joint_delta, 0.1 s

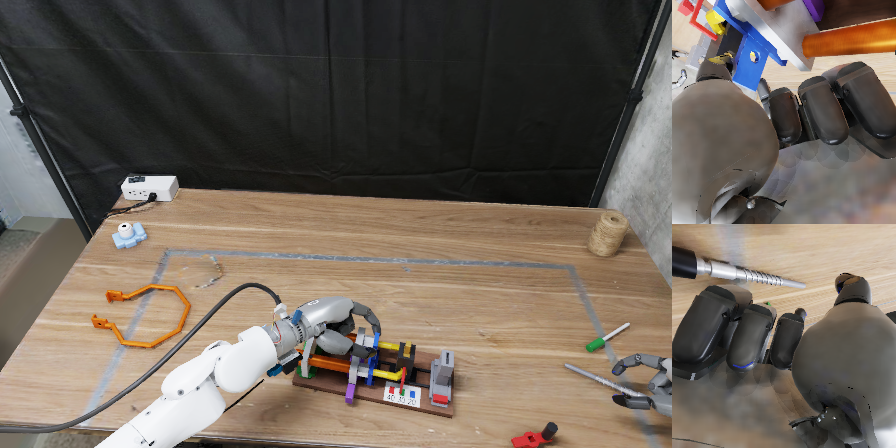R joints -90 -36 37 -86 -6 34 33, 379 -458 75, 19 51 -84, -92 40 3, 47, tips -76 -135 231, -73 -192 232, -31 -138 134, -12 -143 127, 7 -146 125. L joints 59 42 28 -113 18 -5 -10, 432 -11 106, -12 -69 -71, 98 -18 0, 28, tips -52 152 219, -53 192 221, -18 147 127, 0 152 117, 17 159 112. Camera -65 50 836, 75 2 -66, 4 -100 1

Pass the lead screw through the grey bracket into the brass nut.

R505480519533481503496499t500500500i500500500 L500500500500500500500487t500500500r500500500
